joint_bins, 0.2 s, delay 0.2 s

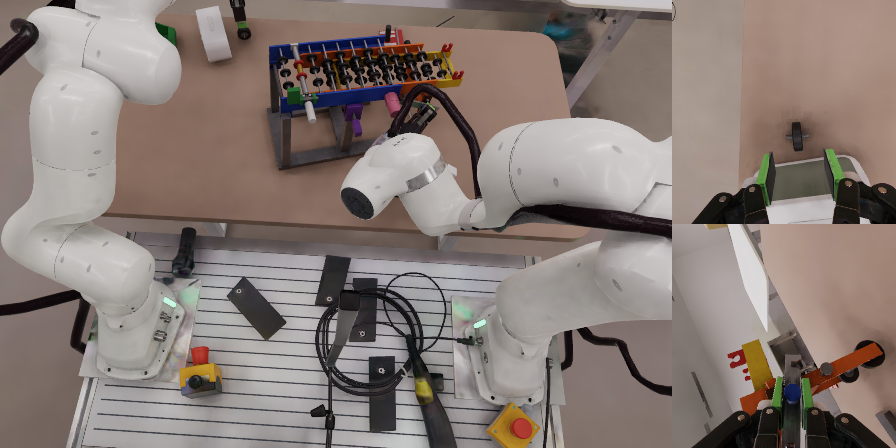R joints 25 -15 33 -154 -77 115 -111, 396 -187 137, 84 -41 -36, -15 46 -87, 14. L joints -18 34 10 -80 -6 115 68, 705 263 76, 0 0 -100, -97 -25 0, 46. Camera -258 -27 1010, 40 1 -92, 6 -100 1

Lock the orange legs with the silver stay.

128 119 119 124 131 149 130 0 128 128 128 128 128 128 128 140
